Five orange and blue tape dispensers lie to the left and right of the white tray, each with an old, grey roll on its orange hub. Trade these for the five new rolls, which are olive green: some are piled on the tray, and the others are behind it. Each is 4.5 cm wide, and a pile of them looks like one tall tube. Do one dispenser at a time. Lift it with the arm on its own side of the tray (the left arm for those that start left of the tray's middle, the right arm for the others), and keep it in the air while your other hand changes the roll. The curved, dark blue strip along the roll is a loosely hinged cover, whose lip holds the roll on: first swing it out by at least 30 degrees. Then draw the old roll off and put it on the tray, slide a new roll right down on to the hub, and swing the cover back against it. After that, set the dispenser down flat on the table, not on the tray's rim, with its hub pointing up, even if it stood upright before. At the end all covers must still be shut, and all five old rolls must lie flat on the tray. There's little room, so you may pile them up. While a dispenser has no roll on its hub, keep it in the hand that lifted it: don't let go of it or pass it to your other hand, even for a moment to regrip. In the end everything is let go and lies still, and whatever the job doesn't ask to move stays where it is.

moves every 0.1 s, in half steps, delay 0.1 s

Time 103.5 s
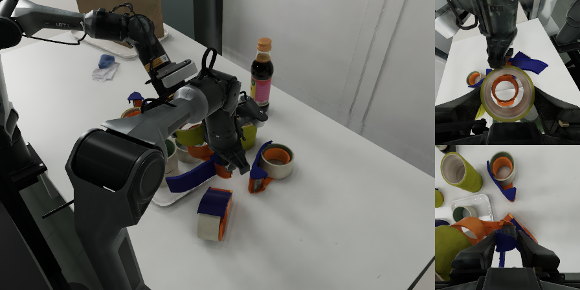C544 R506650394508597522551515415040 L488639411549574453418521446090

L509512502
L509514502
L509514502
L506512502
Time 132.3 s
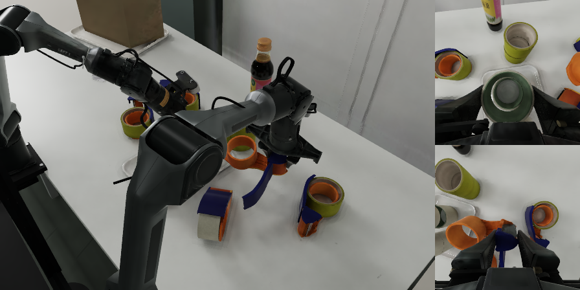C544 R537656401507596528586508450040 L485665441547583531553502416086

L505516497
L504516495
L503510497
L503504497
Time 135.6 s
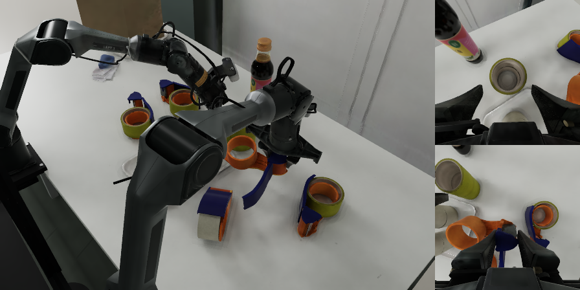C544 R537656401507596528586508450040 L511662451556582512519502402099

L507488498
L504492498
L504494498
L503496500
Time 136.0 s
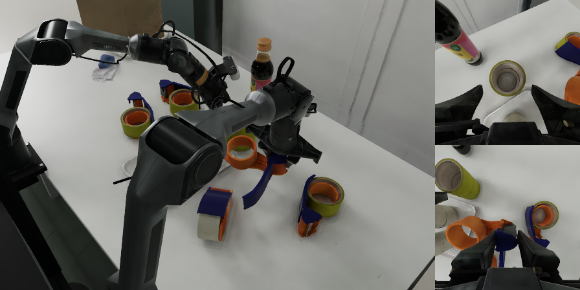C544 R537656401507596528586508450040 L512661451557582512518502402099

hold
hold
hold
L504510501
L511518502497500500500
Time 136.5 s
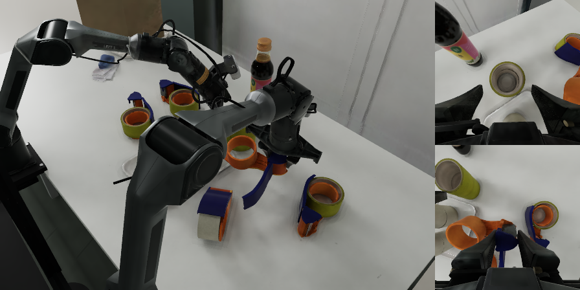C544 R537656401507596528586508450040 L512660451557581512518502402099

L523532504
L533544508496500499500
L537546509
L537544509
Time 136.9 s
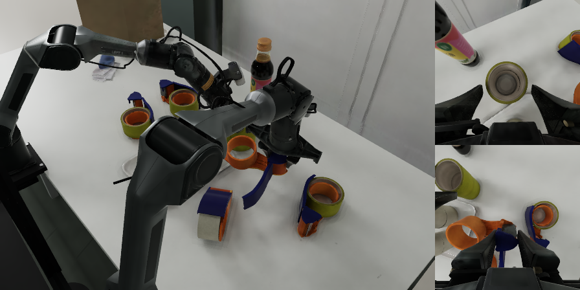C544 R537656401507596528586508450040 L515666451556582510518500402099

L526524507
L522512506
L517506505
L516500503
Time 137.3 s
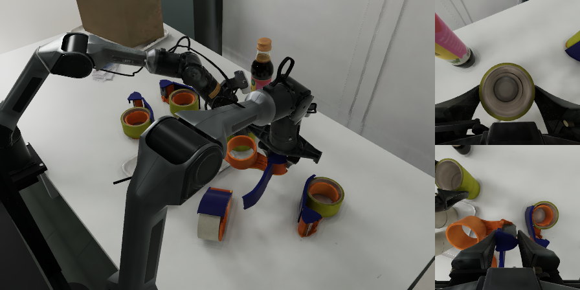C544 R537656401507596528586508450040 L518672452555583509518499402099

L510498504
L506496502
L506494502
L506494502500500497460
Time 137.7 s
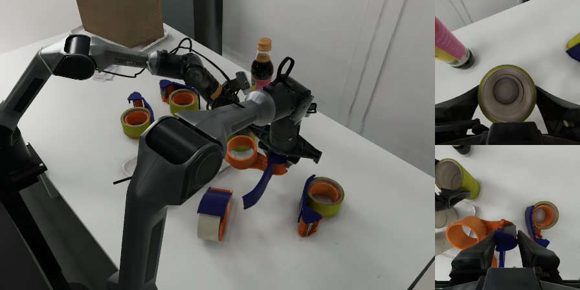C544 R537656401507596528586508450040 L520673452556583510518499402099

L506494502500500497460
L504496501501500498460
L502496501501498498460
L502496501501498498460
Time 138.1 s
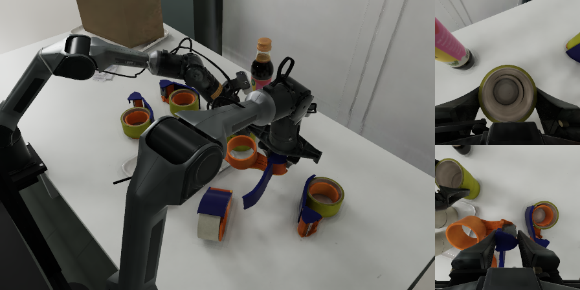C544 R537656401507596528586508450040 L520673452556582509518499402090

L502480501
L503466500
L501454498
L498448499
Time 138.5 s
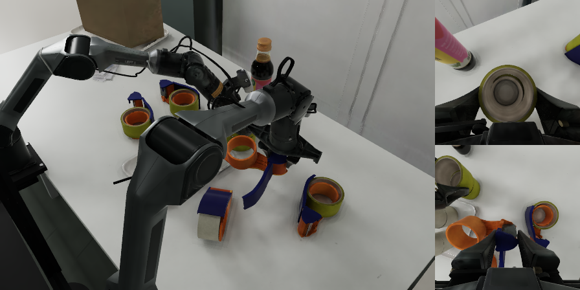C544 R537656401507596528586508450040 L521671452556582510518499402090

L496462499
L496472499
L496480499
L496484499
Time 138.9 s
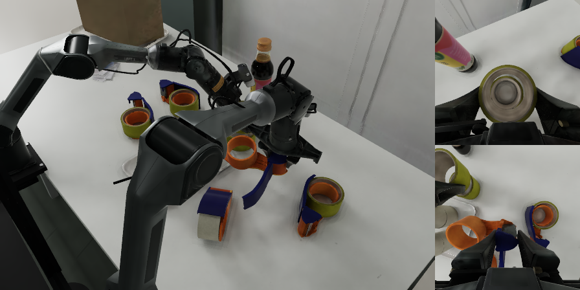C544 R537656401507596528586508450040 L521667452556582510518499402090

L496484499
L496484499
L498486499
L498492499
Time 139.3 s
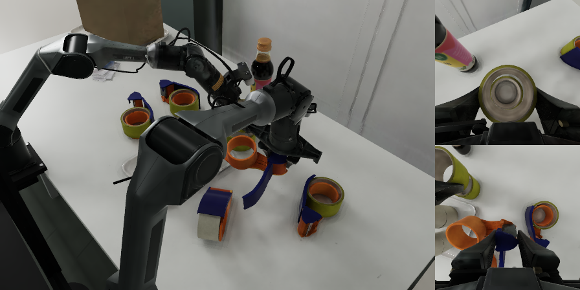C544 R537656401507596528586508450040 L521666453556582510518499402090

hold
hold
hold
L492488491500498497490
L485478481501494496490
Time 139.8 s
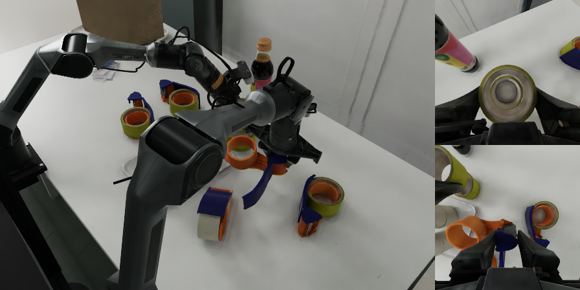C544 R537656401507596528586508450040 L520665453556582510519500402090

L465454461504488490490
L452434442505484486490
L440422420509486478490
L433418412510490474490
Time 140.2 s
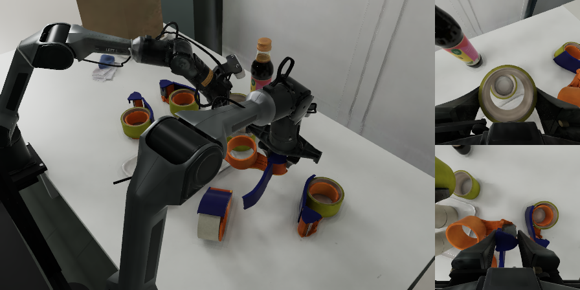C544 R537656401507596528586508450040 L514656447559579517526501403090

L442440414512498474490
L451460420513506477490
L458478426511510478490
L471494448506508487490
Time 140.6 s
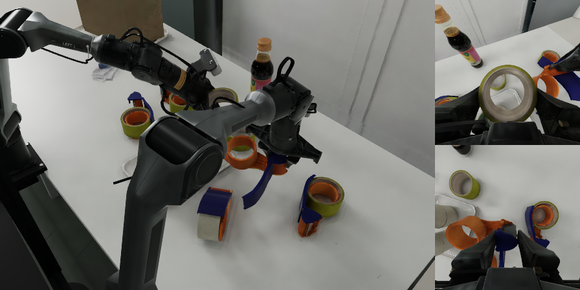C544 R537656401507596528586508450040 L504644433570568523528505404090

L484510443506514490490
L489522431511518491490
L490530433511518494490
L511532430510518495490
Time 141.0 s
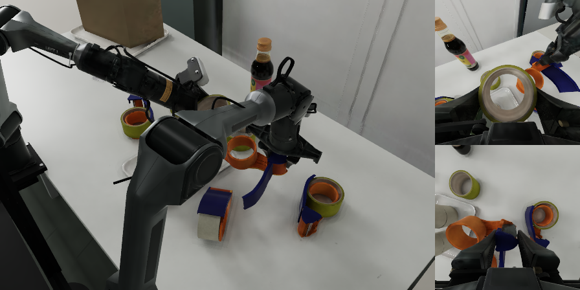C544 R537656401507596528586508450040 L501643426575562522523507403090

L527530442507516498490
L531532456504510501490
L536530468503506503490
L535522475
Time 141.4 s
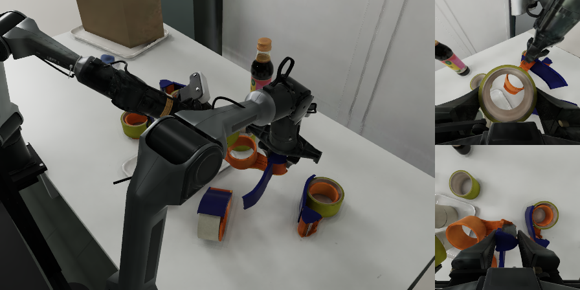C544 R537656401507596528586508450040 L505646415579559518515511402090

L533518481
L526518486
L521520489
L515520492
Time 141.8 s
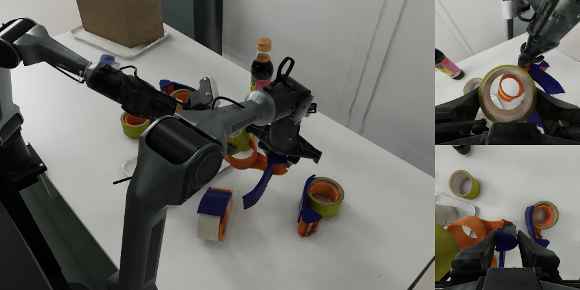C544 R537656401507596528586508450040 L510646412580558517514510401090

L515520492
L515520492
L515520492
L512520492
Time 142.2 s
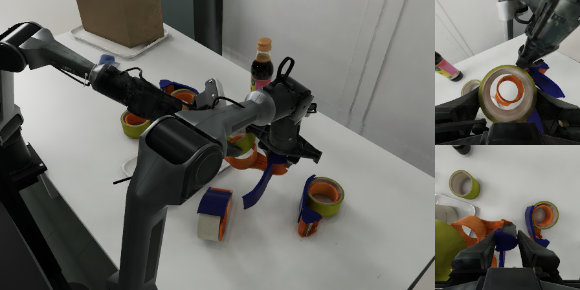C544 R537656401507596528586508450040 L513646411580558517514510401090

L507520495
L503520497
L500520497
L500520497
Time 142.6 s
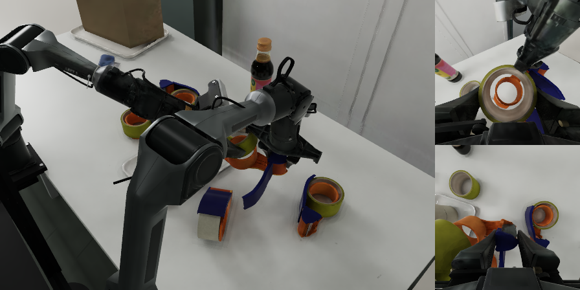C544 R537656401507596528586508450040 L514647410580558517514510401090

L500520497
L500516497
L500510500
hold
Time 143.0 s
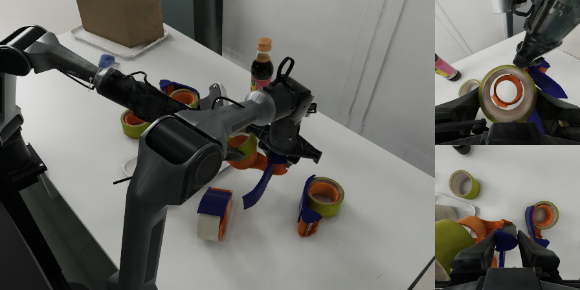C544 R537656401507596528586508450040 L514649410579559518514511402090

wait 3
L502500501
L503500500
L507502498
L508502497
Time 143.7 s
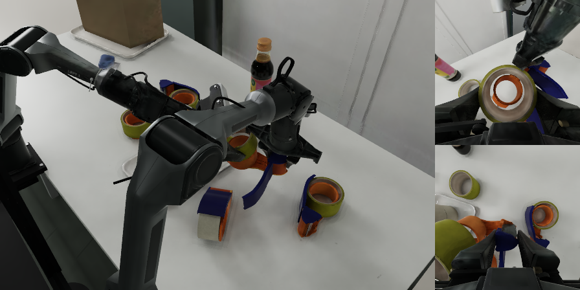C544 R537656401507596528586508450040 L514649410579559518513511402090

L510504498497500500490
L511504496
L510506498499498502490
L510508498
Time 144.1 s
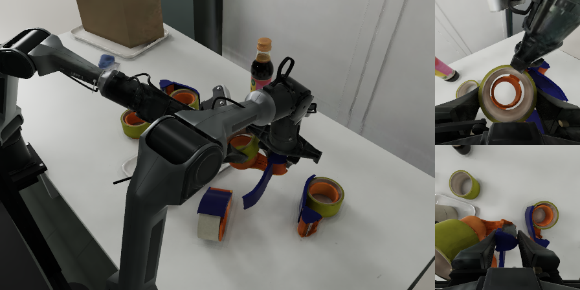C544 R537656401507596528586508450040 L516650409578560517514511402090

L507512501500498506490
L506518502502498507490
L505524504505496515490
L505528504508494518490
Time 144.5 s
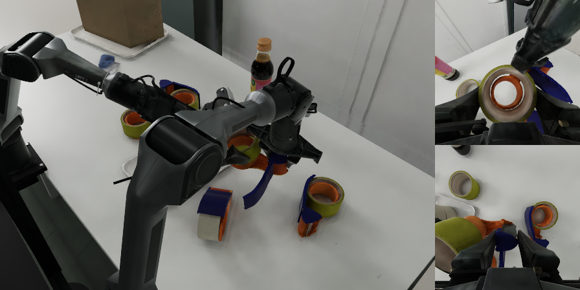C544 R537656401507596528586508450040 L517652410576562520515512402090

L502524504507496517490
L500520503507498514490
L500518503505498512490
L502518504505498512490
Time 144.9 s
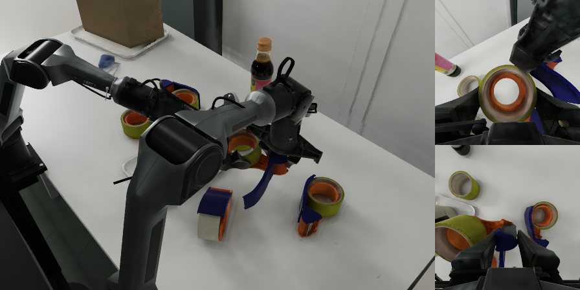C544 R537656401507596528586508450040 L517656411570567523516517403090

L502516501505498510490
L500516503503498508490
L502514501503498505490
L500508500
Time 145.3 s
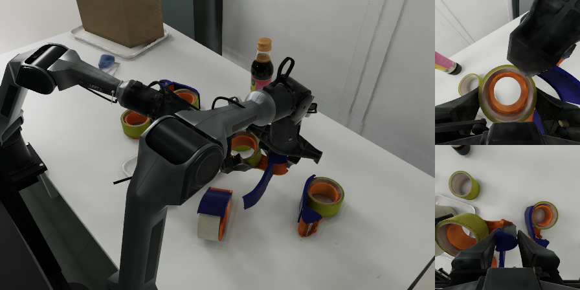C544 R537656401507596528586508450040 L518658412566571526517520404090

hold
hold
hold
hold
L500502500500500500514
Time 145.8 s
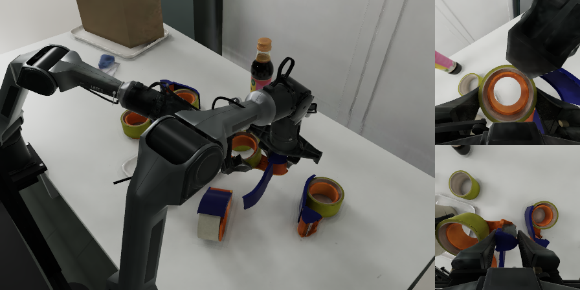C544 R537656401507596528586508450040 L518659412565571527517521404090

L500502500500500500511
L500502500500500500509
hold
hold
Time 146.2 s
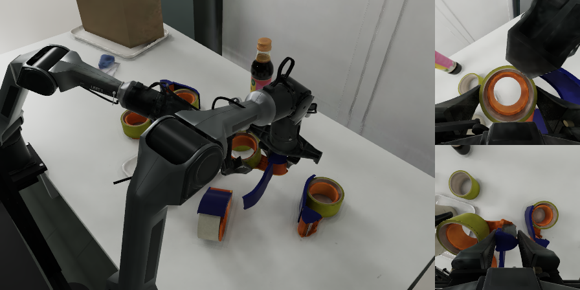C544 R537656401507596528586508450040 L518659412565571527517521404099

hold
L491494498
L484486494
L464466490
L447446488
R512496486492496491490 L431424500
R525492474485492481490 L419416514
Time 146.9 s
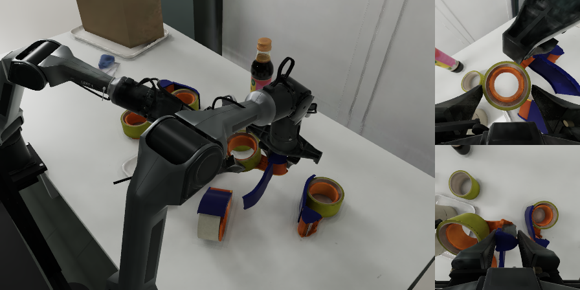C544 R537656401507596528586508450040 L514656410564572527516521404099

R550478437465480461490 L411418534
R572462409445468444490 L409426545
R579446383429460435490 L425446540
R580436370419456431490 L443464535
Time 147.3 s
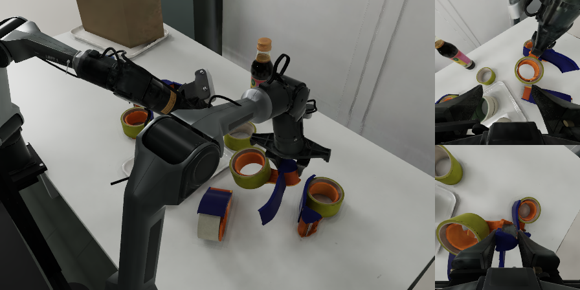C544 R542655393518597514590489458040 L501641412566570526516521404099

R578444369412456433490 L465484525
R574454373405458438490 L480496517
R577472400413462445490 L489502512
R578480427422464447490 L492502509
